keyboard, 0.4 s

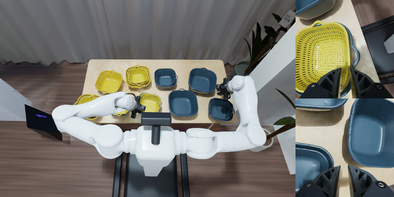R 506 1092 622, -19 94 29, 10 -28 95, 12. L -41 1133 499, 41 90 16, -26 28 -92, 14. Camera 1240, 0 89 46, 100 0 0

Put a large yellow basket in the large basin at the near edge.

R> x1 L> a48 r4 w26 q3 z4
